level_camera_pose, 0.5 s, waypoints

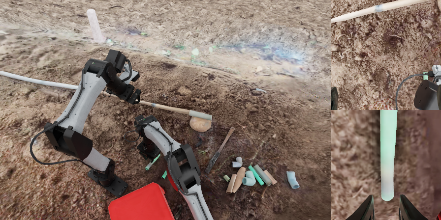R -78 848 432, -5 99 -14, 86 -3 -51, 27. L -162 584 598, 23 89 39, 86 1 -51, 98. Camera 1254, 0 75 66, 100 0 0
R480712358495599486586497449027 L459646400523589539586501449098

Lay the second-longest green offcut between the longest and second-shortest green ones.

R530695350505600508598497482027 L459646400523589539586500449098
